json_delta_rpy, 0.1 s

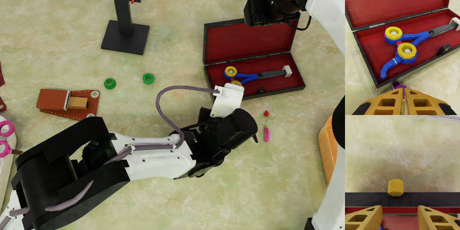R 529 -238 146, 50 9 -86, 19 -98 0, 35. L 330 -160 50, 80 -35 -48, -34 -93 12, 2. Camera 2 3 707, 42 -4 -91, -2 -100 4

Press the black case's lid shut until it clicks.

{"right": {"position": {"x": 1.5, "y": 0.3, "z": -2.3}, "grip": 0.39}, "left": {"position": {"x": 1.8, "y": -0.8, "z": -1.1}, "grip": 0.01}}
